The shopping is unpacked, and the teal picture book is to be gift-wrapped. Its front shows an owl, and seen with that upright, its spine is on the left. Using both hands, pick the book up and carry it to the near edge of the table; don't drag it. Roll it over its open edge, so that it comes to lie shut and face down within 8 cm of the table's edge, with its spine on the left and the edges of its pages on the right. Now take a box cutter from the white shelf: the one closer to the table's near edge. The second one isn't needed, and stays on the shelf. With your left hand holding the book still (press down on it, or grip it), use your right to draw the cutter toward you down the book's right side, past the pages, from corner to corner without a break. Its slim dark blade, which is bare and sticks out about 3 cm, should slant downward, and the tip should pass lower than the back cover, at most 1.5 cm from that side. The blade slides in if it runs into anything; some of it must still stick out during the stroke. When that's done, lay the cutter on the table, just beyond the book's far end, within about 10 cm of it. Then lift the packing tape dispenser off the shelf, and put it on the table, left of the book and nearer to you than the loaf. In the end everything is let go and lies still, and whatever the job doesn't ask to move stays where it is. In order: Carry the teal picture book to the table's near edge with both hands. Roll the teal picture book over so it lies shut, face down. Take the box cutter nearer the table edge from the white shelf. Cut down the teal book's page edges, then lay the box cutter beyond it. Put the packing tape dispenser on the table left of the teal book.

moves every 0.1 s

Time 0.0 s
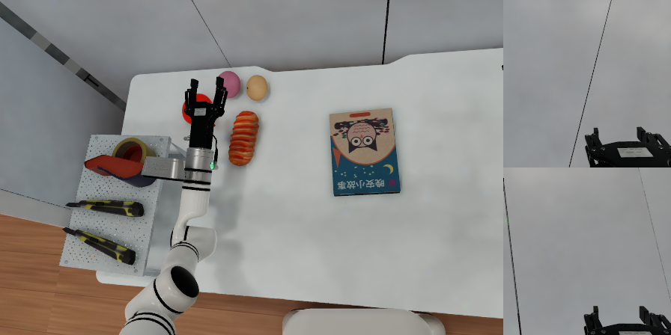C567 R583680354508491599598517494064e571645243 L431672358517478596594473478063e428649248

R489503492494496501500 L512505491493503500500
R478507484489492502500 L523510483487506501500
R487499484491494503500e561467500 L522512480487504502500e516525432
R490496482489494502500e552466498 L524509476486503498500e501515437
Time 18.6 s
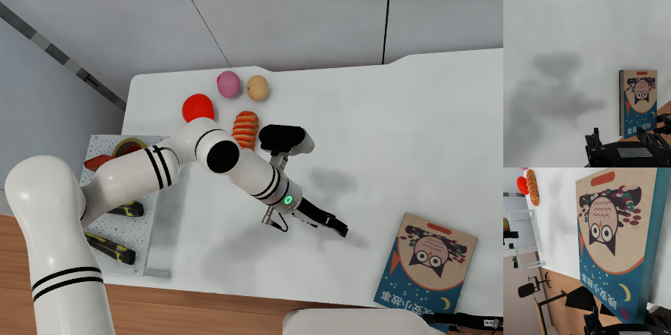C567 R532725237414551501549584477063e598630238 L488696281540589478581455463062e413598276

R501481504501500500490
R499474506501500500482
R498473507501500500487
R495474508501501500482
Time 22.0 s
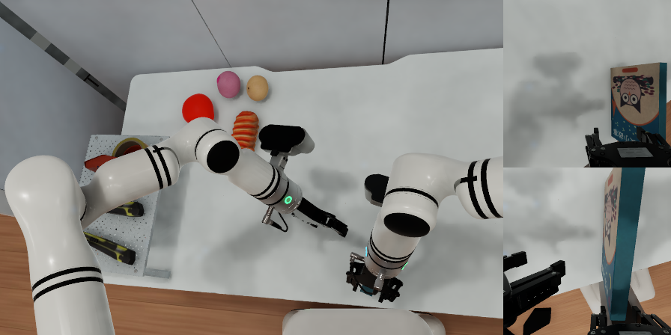C567 R503697251485594469591501459045e558586272 L488696281540589478581455463062e413598276

R502502499500500499506
R502502500
R503502500
R502501500
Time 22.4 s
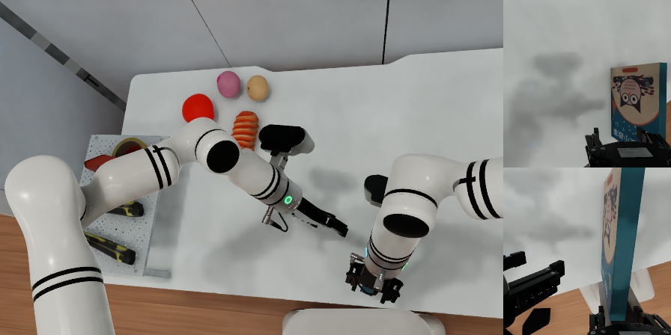C567 R503697251485594469591501458048e558586272 L488696281540589478581455463062e413598276

R503486499502496501500
R504471499504492502500
R502475502504494501500
R517490507504495501500 L506495498502500504500
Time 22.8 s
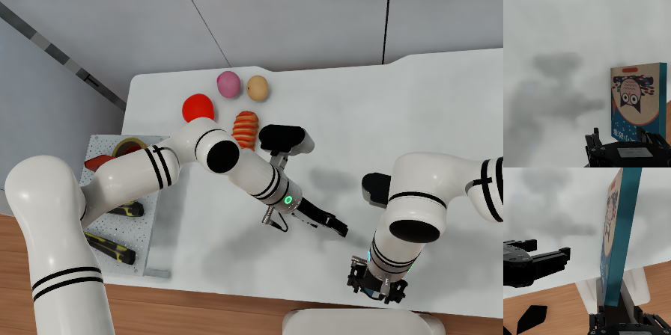C567 R505690251486595472594504466048e561580271 L488696281539590478582456464062e414598277

R530498507505493502500 L511490497503500507500
R538499510505492501500 L517486497504502507500e525485509
R523498507503495501500 L511492499503502505500e516494505
R524499508503496501500 L511494496503503505500
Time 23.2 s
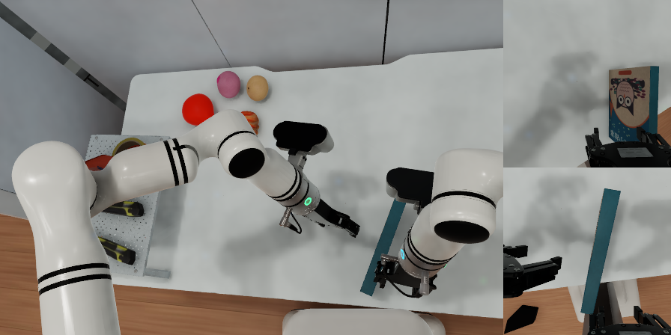C567 R516689253487596475597507476048e570577269 L492693280531593482586465463062e422593279

R530500508504493502500 L512494494503501507500
R538500510505493501500 L517491493503503507500
R524499507503497501500 L511495495502503505500
R524499507503497501500 L512497496502502505500
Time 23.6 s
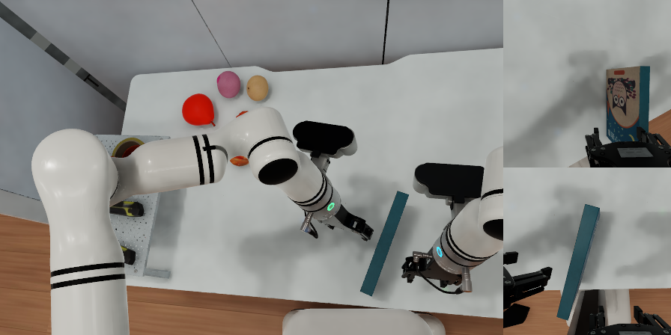C567 R527689256487597479598510486048e580575265 L497690278522596484588473461062e431589281

R530500507504493502500 L512497495503501507500e528498502
R538500509505493502500 L518495493504502508500e534498501
R524500506503497501500 L511498495502502505500
R525500506503497501500e516493486 L512499494502502505500
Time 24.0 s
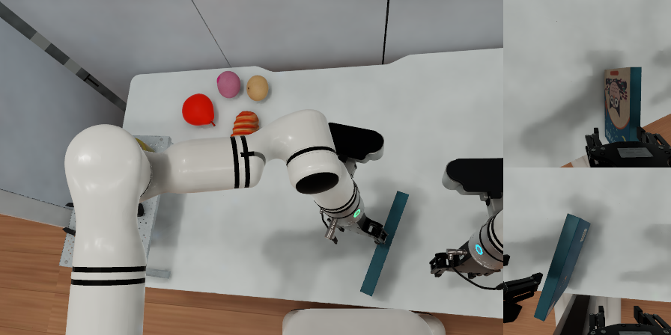C567 R538689259487598483599513496048e590574259 L502689277514598488590483460062e442588281

R530500507504493502500 L513500494503500507500
R536499509504494501500 L518499491503502507500
R524499506503497501500 L511500493502502505500
R520499506503498501500 L509501494501501504500
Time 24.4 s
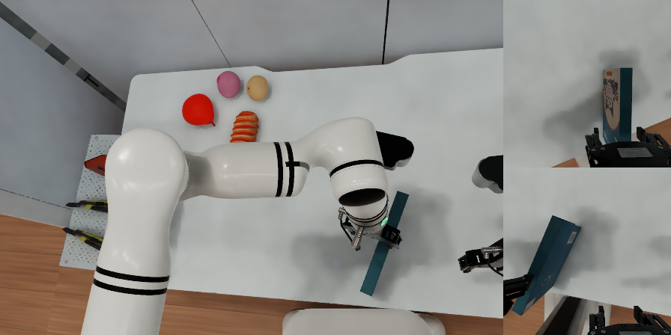C567 R549689261486598487599515506048e597572253 L507689275506599491591491459062e453587279

R518499506503496501500 L508501495501501505500
R518500505502498500500 L509501494502501504500
R514500504502498501500 L507501494501501503500
R512499503 L505501497501501503500e511506497
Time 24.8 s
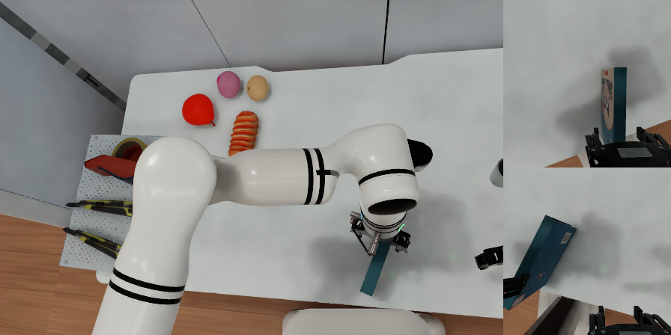C567 R556689262486598489598516511048e601571248 L510689273501600492591496459062e460587277

R510499503501499500500 L504501497
R509499504502499500500 L503502497501501502500
R508500503 L503501498
R508500503501499501500 L504500498501500502500
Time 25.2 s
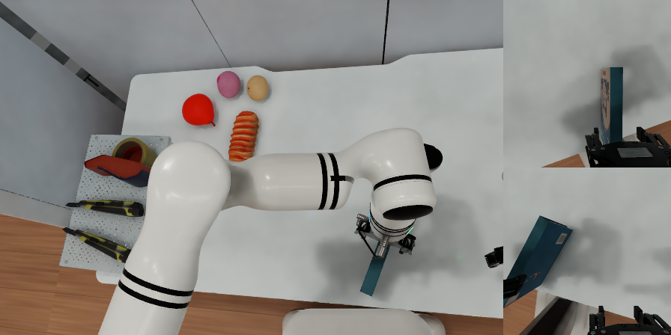C567 R559689263485598490598516513048e602571246 L511689273498600493591499459062e463588276

R507500503501498501500 L503500498
R505499502 L503501497
R502499501 L501501498
hold
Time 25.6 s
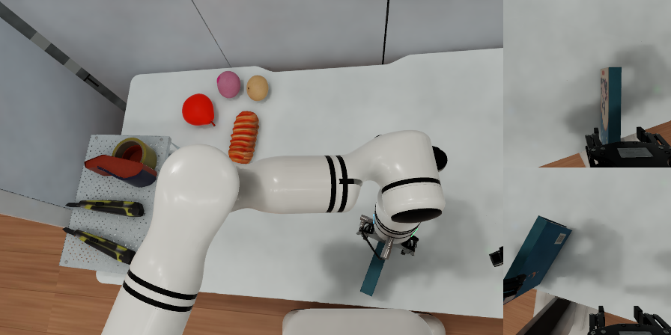C567 R560689264485598490598516515048e603571245 L512689272497600494591500459062e464589276

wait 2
L501514501500501501493
L501528503500502501493
L500528501500502500485
L499520498500500500489
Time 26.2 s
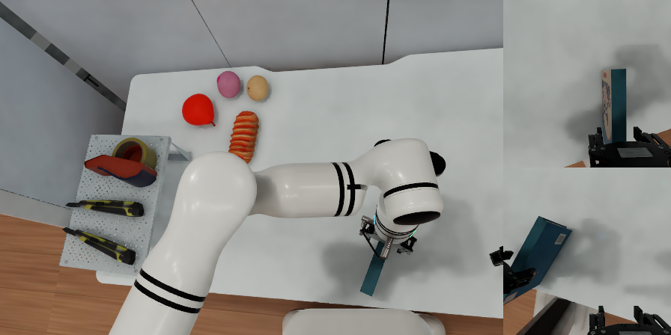C567 R560689264485598491598516515048e603571245 L512697273497600494590500457050e466594275

L500510499500500500460
L500504499500500500460
L500501500500500500464
L500500500500500500479
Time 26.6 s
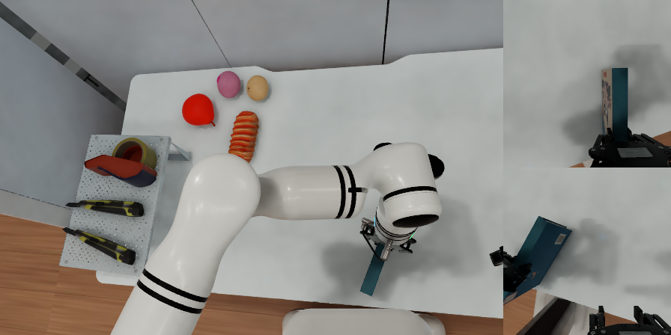C567 R560689264485598491598516515048e603571245 L512699273497600494591500457022e466595275

L500500500500500500479
L500500500500500500479
R499499505502494499500 L497498502499500498490
R499498510503487499500 L495495503498499496490
R497497514504483499500 L490495507496493491490
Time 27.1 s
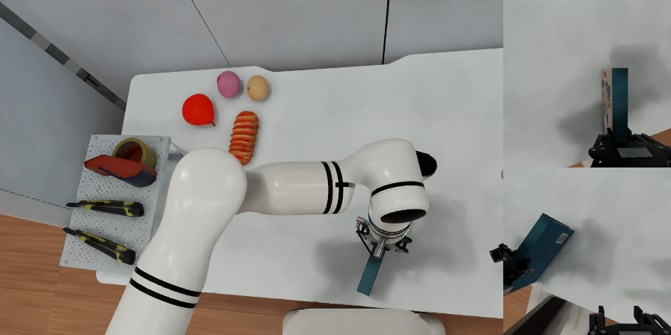C567 R560689267487599492595515527048e603571246 L511698273501600492591496458022e460595277

R497498512504484499500 L488497510495488487490e445507516
R497498512504484499500 L483500512495486486490e435511513
R497498512504484499500 L481502511495486485490
R497497513504484498500 L481502508495487484490
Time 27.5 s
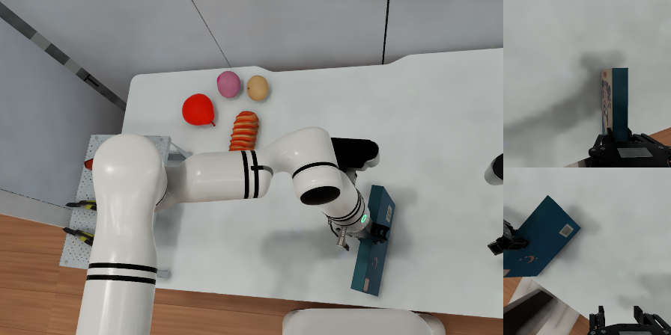C567 R560688272490599495587511549048e601571248 L505699276523596487593475475022e437599281

R497497513504484498500 L481503508496487483490
R497498513504484499500 L480506505497488482490
R497498512504484499500 L479507504497490482490
R497498512504484499500 L478510503497492481490
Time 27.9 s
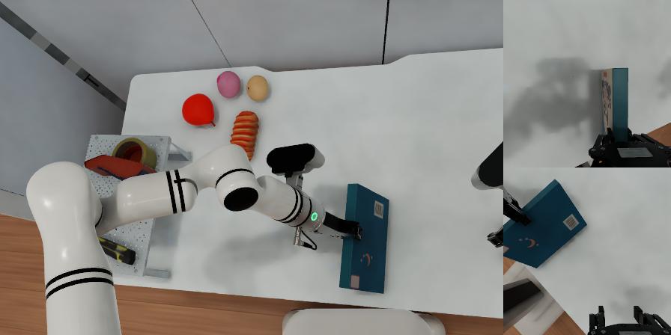C567 R559686277493600499573506568048e600572250 L498701277548587487586451485022e412607274

R497497513504484499500 L479511503496492480490
R498498513504485499500 L478515501495493481490
R497498513504484499500 L479516501495495480490
R497498512504484498500 L485515497495496487514
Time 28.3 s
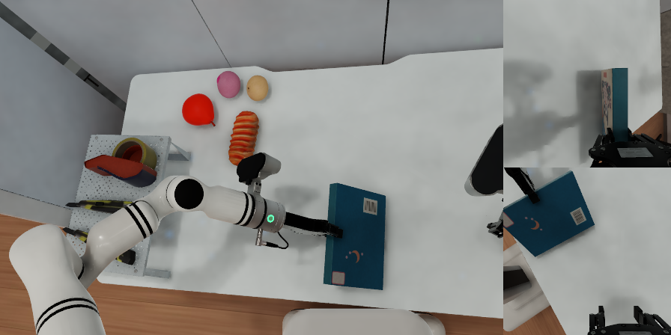C567 R558685282494600503556501583048e599572251 L490706279569571488570430490022e397622258

R497497513504484498500 L489514496496495495511
R497497513504484499500 L493512496499498498519
R497497513504485499500 L494510499500498498511
R497498512504485499500 L495511500500498498517
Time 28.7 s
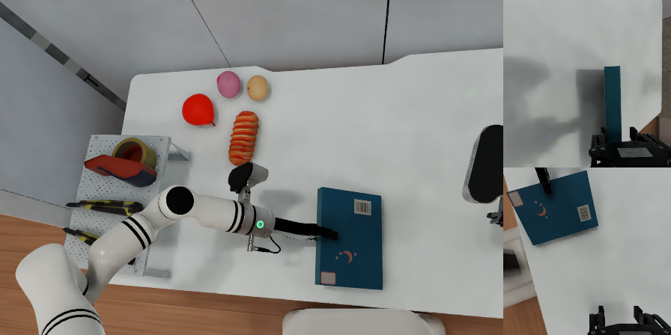C567 R558684287495600508535494593048e598573252 L486711278572569489568427493043e396628252

R497498512504484499500 L496511500500498498512
R497498513504484499500 L497512500500498498518
R497498513503485499500 L498512500500499497512
R497498512503485499500 L498515500500498497507
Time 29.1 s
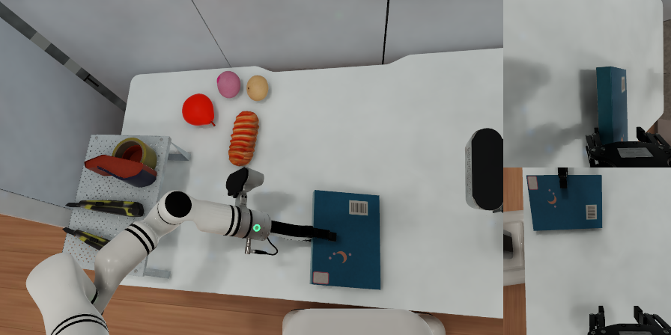C567 R557683293494599512512489599048e598573252 L484717279574567491567426493062e398632249

R497498511504485499500 L498517500500498498500
R498500506502491499500 L499513499500498498500
R499501502 L501508499500498497500
L496503500
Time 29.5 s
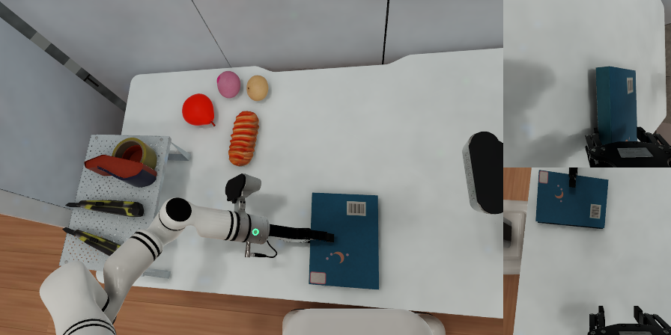C567 R557683295494599514502486599048e597574253 L482722279575565494565424493063e400636246

L490499500
L487496501
L485495502
L489490502
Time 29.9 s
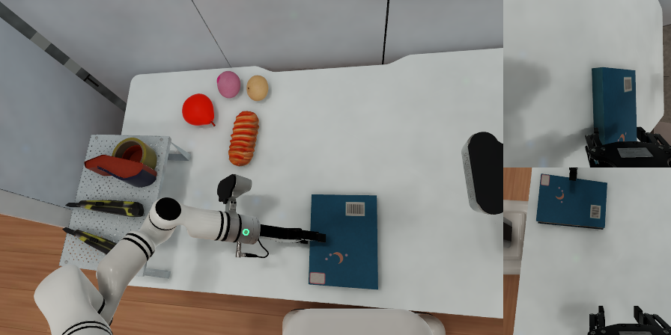C567 R556683295494599514502486599048e597574253 L478721279576565493564424494063e398635245

L493488502
L497488501
L497490502
L497492501
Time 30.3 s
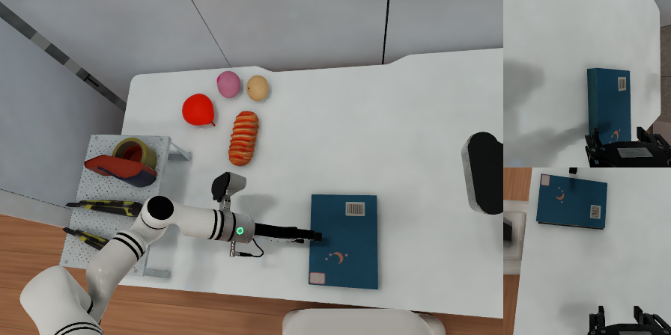C567 R556683295494599514502486599048e597574253 L476716279576565493564424494063e395632245

L497492502
L498492501
L498492502
L498494501
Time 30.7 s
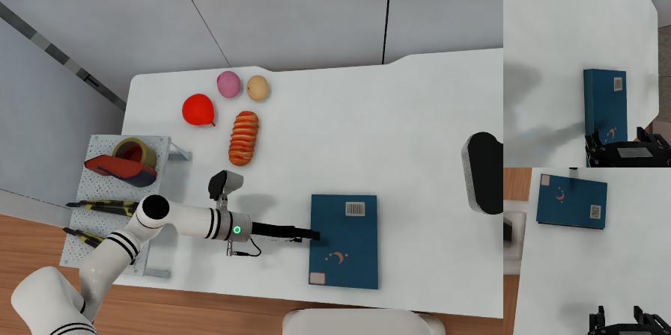C567 R556683295494599514502486599048e597574253 L476714279576565493564424494063e394631245

L499497501
hold
hold
hold
L487488502497493503500
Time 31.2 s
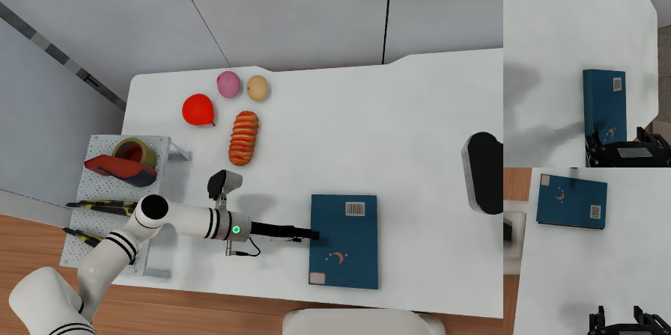C567 R556683295494599514502486599048e597574253 L475712279576565494565424496063e392629244

L475477502495487507500
L464475503496485510500
L463475503496485510500
L461476502496484509500
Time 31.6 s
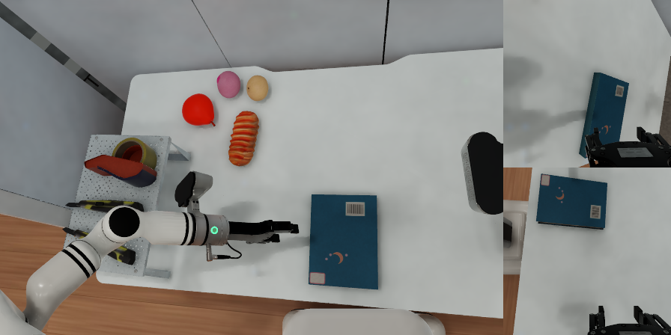C567 R556683295494599514502486599048e597574253 L464701280569572504571432517063e382614239

L460476501496485509500
L458478500496485510500
L457477501496485510500
L458481499496486509494
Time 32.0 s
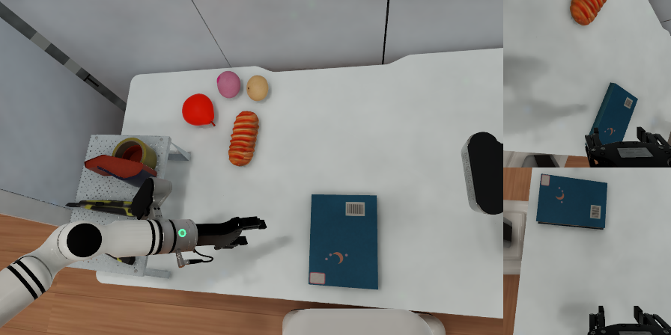C567 R556683295494599514502486599048e597574253 L449692280558581513572442538062e376595233

L460483499497487508494
L467487498497490506500
L468488498497490506495
L467487496496488506495
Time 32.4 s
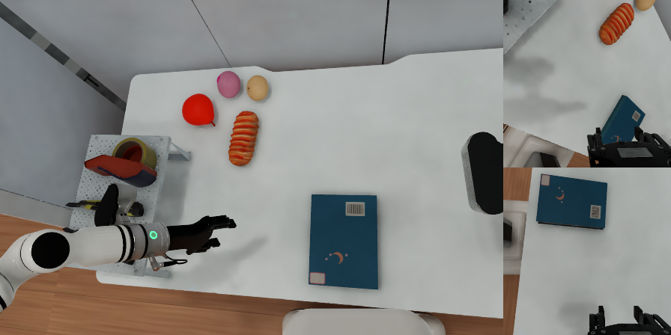C567 R556683295494599514502486599048e597574253 L436686279548586518569450552055e376582228

L467488497497489506500
L466489497496489507500
L464488496496488507500
L468489497497490506500
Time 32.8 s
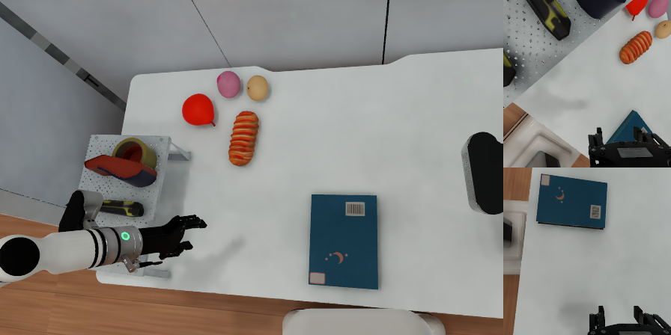C567 R556683295494599514502486599048e597574253 L423681278538590520564459565053e379571224

L467492496496489506495
L465492497495488506495
L469493498497490506500
L469494498497490506500
